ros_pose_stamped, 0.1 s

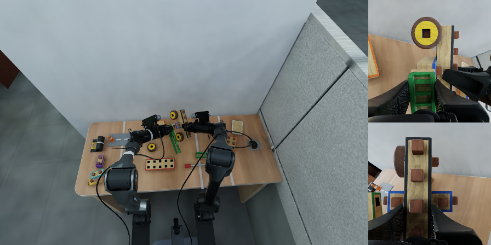R 410 -76 128, 48 71 -51, 47 -70 -54, 31. L 378 18 151, 57 -61 -56, -15 -74 66, 31. Camera -173 -37 1026, 56 -3 -83, -4 -100 0
right_pose: {position: {x: 0.4104, y: -0.0760, z: 0.1279}, orientation: {x: -0.859, y: -0.129, z: -0.337, w: 0.362}}
right_gripper: {position: 0.0313}
left_pose: {position: {x: 0.3782, y: 0.0178, z: 0.1505}, orientation: {x: 0.881, y: 0.040, z: 0.305, w: 0.360}}
left_gripper: {position: 0.0309}

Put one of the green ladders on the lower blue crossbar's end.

right_gripper: {position: 0.0000}
left_pose: {position: {x: 0.3790, y: 0.0174, z: 0.1526}, orientation: {x: 0.878, y: 0.041, z: 0.309, w: 0.362}}
left_gripper: {position: 0.0000}
